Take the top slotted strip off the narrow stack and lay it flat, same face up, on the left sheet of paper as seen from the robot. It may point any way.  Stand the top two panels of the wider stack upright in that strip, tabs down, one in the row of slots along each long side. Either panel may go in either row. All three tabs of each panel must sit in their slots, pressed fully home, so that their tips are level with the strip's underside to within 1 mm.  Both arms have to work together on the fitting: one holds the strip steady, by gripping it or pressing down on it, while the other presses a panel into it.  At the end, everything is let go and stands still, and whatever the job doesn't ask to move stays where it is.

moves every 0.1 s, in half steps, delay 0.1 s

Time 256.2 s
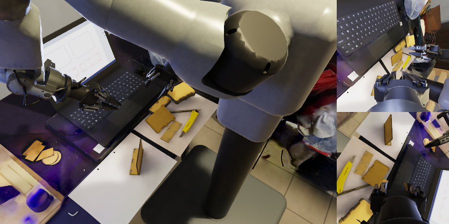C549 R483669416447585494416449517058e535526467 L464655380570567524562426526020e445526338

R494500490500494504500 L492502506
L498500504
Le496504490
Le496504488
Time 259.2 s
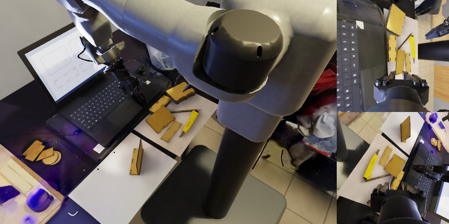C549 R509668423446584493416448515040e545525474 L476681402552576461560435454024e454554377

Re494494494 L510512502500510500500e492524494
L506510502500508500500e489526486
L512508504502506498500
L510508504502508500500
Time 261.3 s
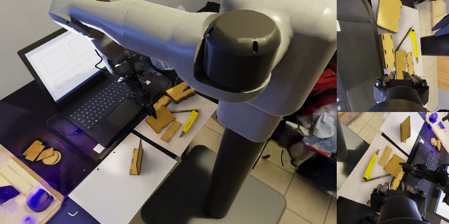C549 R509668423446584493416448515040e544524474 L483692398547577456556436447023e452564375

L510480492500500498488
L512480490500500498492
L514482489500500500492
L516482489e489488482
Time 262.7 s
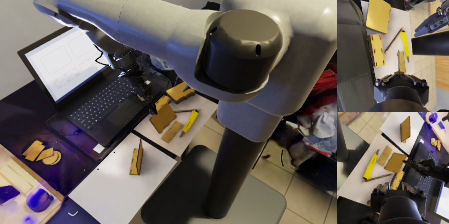C549 R509668423446584493416448515040e544524474 L485680393547576456555435448002e449556370

L500486498
L504498498
L504498498
hold
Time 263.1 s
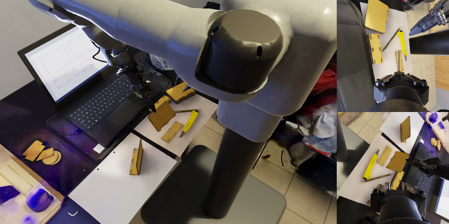C549 R509668423446584493416448515040e544524474 L484679393547576456555435447002e448553368

hold
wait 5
L474490487502490508499
L451480474503480518499
L457482476503484514499
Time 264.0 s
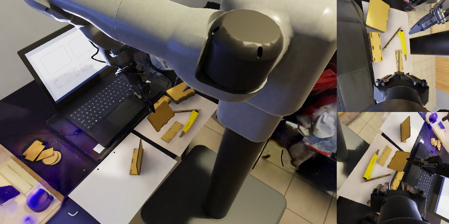C549 R509668423446584493416448515040e544524474 L480677391546580460563440451002e446550364

R481510481488500496495 L467484475504486512499
R459520460476500493495 L457482472503480516499e497442464
R447514472482502497500 L457482474503482514499e507438478
R449516470482502495493e511532524 L457484470501484516499
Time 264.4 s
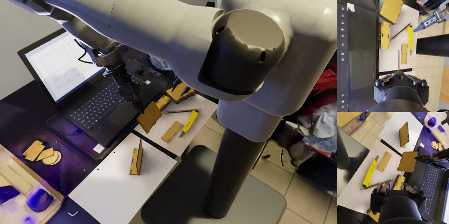C549 R504671417449585484414453521036e544526475 L472673387542585468574448458002e444541354

R450522458474502491494e511542530 L457484464501480518499
R449516468478504495500 L463486469501482514499
R451518470480504495493 L475490465503484514499e511450476
R450522458474502493494 L476492457503480516499e515442475
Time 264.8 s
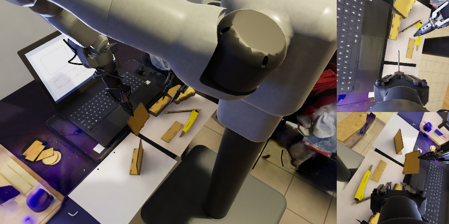C549 R496675408454584470412462529029e545532478 L466671381537590476585457468002e444533345

R453520470480502495500e497546516 L476490455499484514499
R453522470480504493494e497552516 L488496452501484514499
R452522458474504491494 L494500446503480518499e510462456
R453518470480504495500 L500500450502484512499e517458479
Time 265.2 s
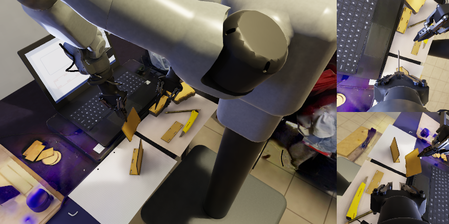C549 R487679399459580457411473536021e543541479 L463670372528594483593468480002e446525338

R455522468480502493493 L500500446499484514499
R452524456474502491494 L498502442501480518499
R453522468480502493500e492564506 L508502446502484512498e515468479
R459526464480502493494e494572506 L514508454502488512498e520466507
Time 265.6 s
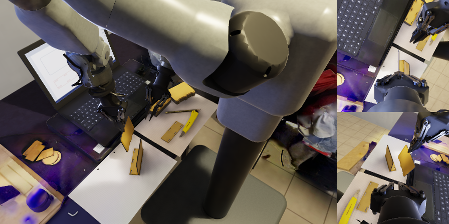C549 R479684392462575446410483540015e540551479 L463670362521597487597478492003e448520331

R460528454474504493495 L506514454501492516498
R469524471482504493500 L511512460500494508498
R485528471488502496500 L515514475500498506498e513484537
R489526466490502498500e496556496 L511518482502500510498e516482557
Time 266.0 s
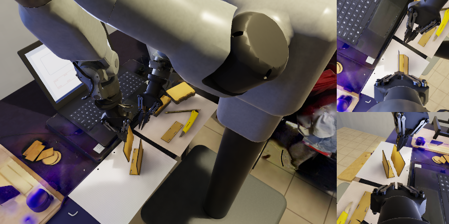C549 R473688384464569437410492543010e538563479 L465673356514599490599486497003e450516332

R495530464490500496500e500560496 L513516476498502510498
R497516478494500498500 L511510482
R494514488496502498490 L508510490500500504498
R497514486496500498490 L504512490e509498534
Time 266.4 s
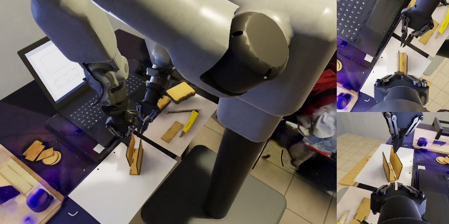C549 R473692379465566434410496543005e538571478 L466675353508599489600492496003e451515339

R499514484494500498496e508536500 L511510486500500504498e509496538
R497512486e512536502 L505508486
R496512492496502500500 L506508490500502502498
R498510494 L504508494500502504498
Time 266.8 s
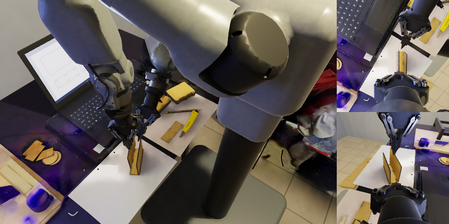C549 R473694375466564432410498543000e538575478 L467677351506599489600494496003e452515343

R498510494498502498500 L504506494
R498510494496502498500 L506506494
R498508494e512526502 L502506496500500502498
R498506498e512520504 L502504496
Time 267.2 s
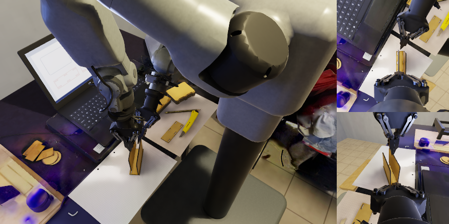C549 R473696374466564431410500544000e538578478 L468678350504599489600496496003e451516343

hold
R498502506
R500504504
R500504504
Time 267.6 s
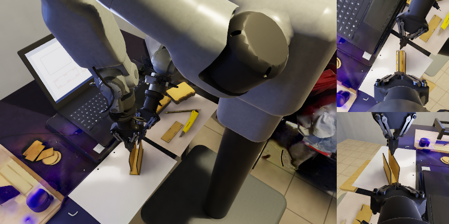C549 R473696373466563430410500544000e539580478 L468678350504599489600496496003e451516344

R500502504
R498502504
R498502504
R498502504
R498502504
R498502504
R500502504
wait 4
R500504494 L496502500
R501508486 L492506500
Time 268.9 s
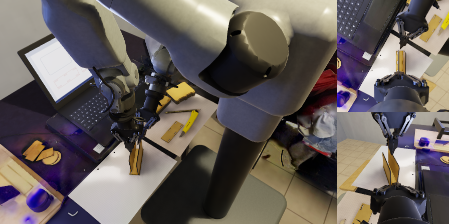C549 R473696374466563431410500544000e539580478 L468678350504599489600496496003e451517344

R499510480 L492508502
R499508478 L494508502
R499508486e508524498 L496508502
R498508492e512524502 L496506502
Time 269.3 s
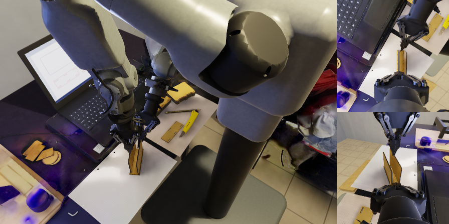C549 R473698370466564431410500544000e539583477 L468679350504599489600495496003e451518344

R498506498 L496506504
R500508502 L496506504
R500508500 L496504504
R500508500 L496504504
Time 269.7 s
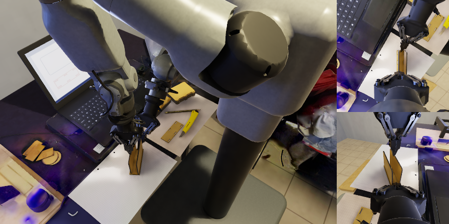C549 R473699370466563430410500544000e540586477 L467680349504599489600495496003e450519345

R500506500e510514502 L496502504502502502514
R500506500e510512502 L496502504502502502507
R502504502 L500500502500500500505
R502504502
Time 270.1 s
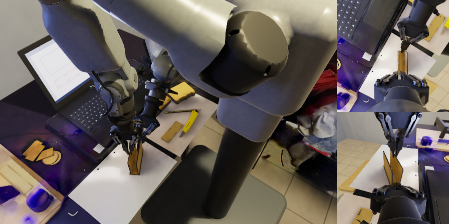C549 R472699370466563430410500544000e541587477 L467681350503599489600496496009e450519345

R502504502
R502504502
R502504502
R502504502 L500508508506500500500
R502504502 L499516516510500498500
R502504502 L499518516512500498500
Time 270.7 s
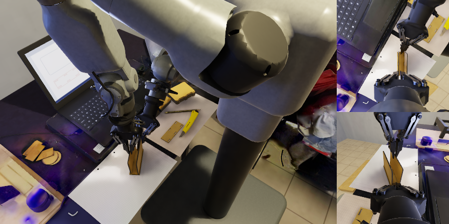C549 R472699370466563430410500544000e541587477 L467682352504600493600496495009e449520344

R502504502 L497516516512500500500
R502504502e512512504 L498510506506498500500
R502504502e512512504
hold
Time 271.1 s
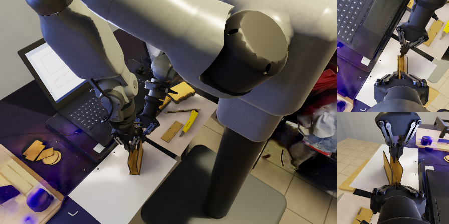C549 R472700370466563430410500544000e542588477 L467685354504600498600496495009e448523342

R502504502
R502504502
R502502502
R502502502 L500500500500500500491
R502504502 L500500500500500500491
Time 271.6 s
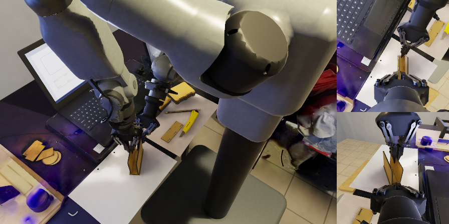C549 R472700370466563430410500544000e542589477 L467685354504600498600496495004e447523342

R502504502
R502502502
hold
R502504502
R502504502 L498496500500500494498
R502502502 L494494500500500488498
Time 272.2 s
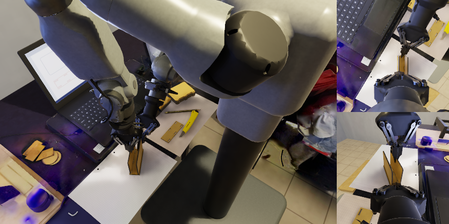C549 R472700370466563430410500544000e542589477 L468685353507600498600493495003e447522342

R502502502 L484496499499500484498
R502504502 L482498501499500480498
R502504502 L482500501499500486498
R502502502 L482502501499500486498
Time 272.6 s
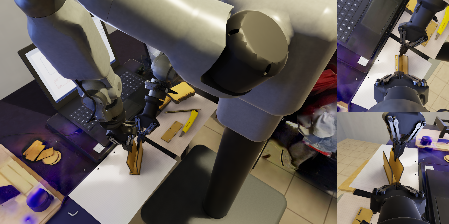C549 R472700370466563430410500544000e543589477 L466684353519598497598481496003e447522339

R502502502e512512504 L488502502499502480498
R502504502e514514505 L482502499499500484498e490516488
L486502499498498494498e492510490
R502504502 L494502502
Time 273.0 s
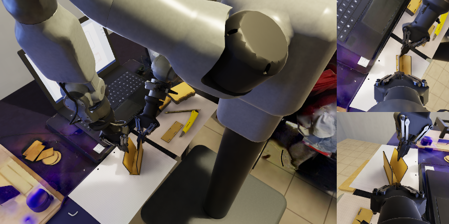C549 R472700370466563430410500544000e544590477 L465684353530595496595470496003e446524338

R502502502
R502502502
R502504502
R502504502
R502502502
R502502502
R502504502
R502504502
R502502502
R502504502
R502504502
R502504502 L500502500
R502504502 L500504502500502500498
R502506502 L500504502
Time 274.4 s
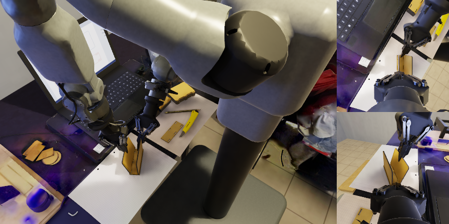C549 R472700370466563430410500544000e544590478 L465685353530595495595470496003e446525338

R502506502 L500504502
R502506502 L498502500
R502506502 L498502498
R502506502e510510502 L498502496
R502506502e510512502 L498502494
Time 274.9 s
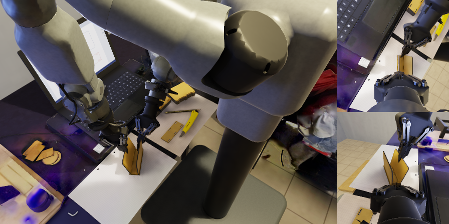C549 R472700370466563430410500544000e544591478 L465685354530595495595470495003e445525338

R502504502 L498502494
R502504502 L498500492
R502504502 L498500492
R502506502 L498500490
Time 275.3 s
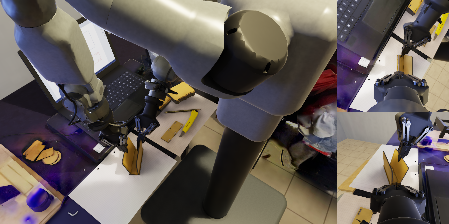C549 R472700370466563430410500544000e545592478 L465685353530595496595470495003e445525338

R502506502 L500500492
R502506504 L500500492
R502506504 L500502492
R502506504 L500502494
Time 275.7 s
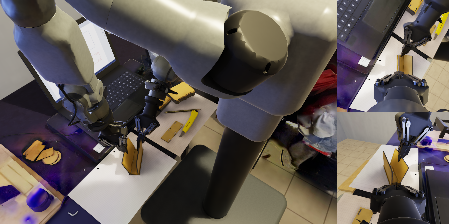C549 R472700370466563430410500544000e545592478 L465685353530595496595470495003e445525337

R502506504 L500500494
R502506504 L500500494
R502506504 L500502494
R502506504 L500502494
R502506504 L500500494
R502506504 L500500494
R502506504 L500500494
R502506504 L500502494
R502506504 L500502494
R502506504 L500500492
R502506504 L500500492
R502506504 L500500492
R502506504 L498500490
R502506504 L498500492
R502506504 L500500492
R502506504 L500502492
R502506504 L500502492
R502506504 L500502492
R502506504 L500502492
R502506504 L500502492
R502506504 L500500494
R502506504 L500500494
R502506504 L500500494
R502506504 L500500496
R502506504 L500500496
R502506504
R502506504
R502506504
R502506504
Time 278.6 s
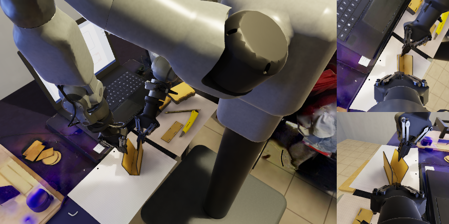C549 R472700370466563430410500544000e545592478 L465685352530595496595470495003e446525338

R502506504 L500502498498500500498
R502506504 L500502500494502500498
R502506504
R502506504 L498502502
R502506504 L498504502
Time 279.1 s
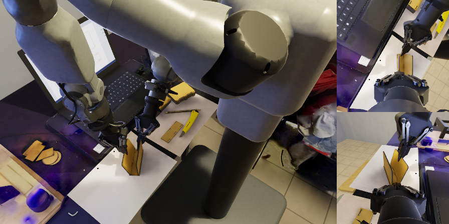C549 R472700369466563430410500544000e545592478 L465685352530595493595470495003e446525339

R502506504 L498504502
R502506504 L500502502502500506498
R502506504 L502502502502500512498
R502506504 L506502504501500518498
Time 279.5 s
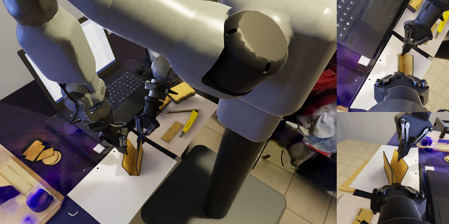C549 R472700369466563430410500544000e545592478 L465685352526596494596474495003e446525339

R502506504 L508500504501500520498
R502504504 L510500504503500520498
R502504504 L510502504503500518498
R502506504 L510502504503500516498
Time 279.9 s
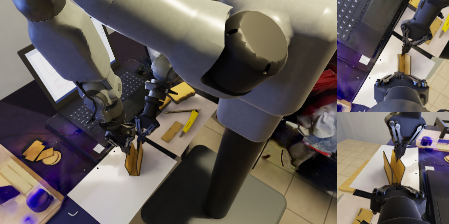C549 R472700369466563430410500544000e545592478 L466685352512599494599488495003e447524340

R502506504 L510502504503500514498
R502504504 L508504504502500510498
R502504504 L506504504502500506498
R502506504 L502504504e496508496
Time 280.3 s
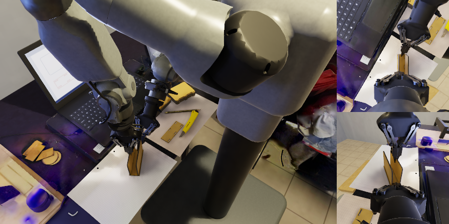C549 R472700369466563430410500544000e545592478 L467686352504600495600496494003e447524341

R502506504 L502502502
R502504504 L502502504
R502504504 L500502504
R502506504 L500502504
